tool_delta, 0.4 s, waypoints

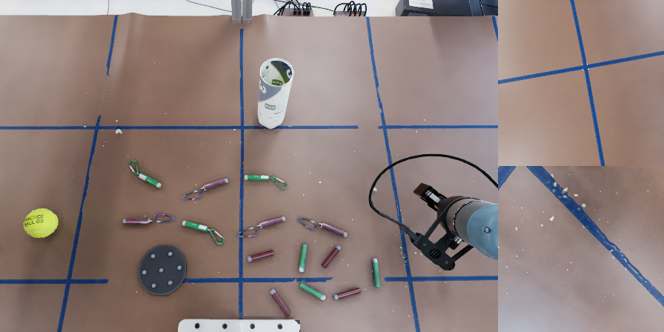R 438 713 169, 29 90 33, -74 -2 68, 87. L -841 548 261, -2 100 9, 99 3 -17, 87. Camera 795, 1 94 35, 100 -1 0

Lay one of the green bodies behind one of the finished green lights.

R631523420472502435500 L500500500500500500501
